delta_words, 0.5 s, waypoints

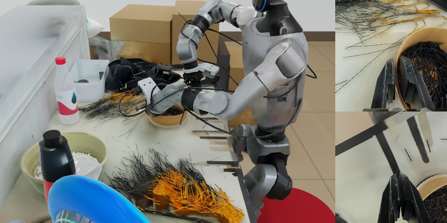R 110 558 1108, 28 95 -14, -43 0 -90, 1. L -63 572 1027, -31 62 72, 86 -15 49, 6. Camera 612, 0 49 87, 100 0 0

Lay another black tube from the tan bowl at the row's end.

R right 11 down 19 away 4 tipaway 0 close 1 L right 0 close 2
